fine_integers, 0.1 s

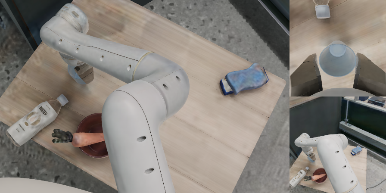R 627 240 73, 0 0 -100, 66 75 0, 71. Camera 150 -72 1332, 32 7 -94, 21 -98 0
62710,24023,7337,11115,29374,-56,7114

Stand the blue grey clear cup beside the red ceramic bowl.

60905,21414,11940,11146,29375,31,3059
